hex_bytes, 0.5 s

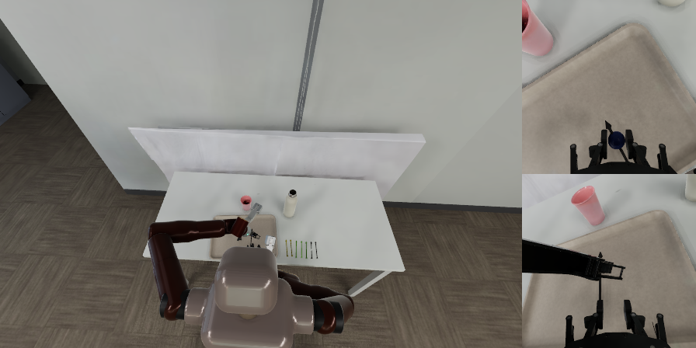R -14 1161 457, -21 56 80, 93 37 -2, 27. L -37 1163 534, 19 93 32, 86 0 -51, 25. Camera 1232, 1 77 63, 100 -1 0

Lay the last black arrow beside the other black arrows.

8487BA91E8008038009308768637FD80580F807DBF
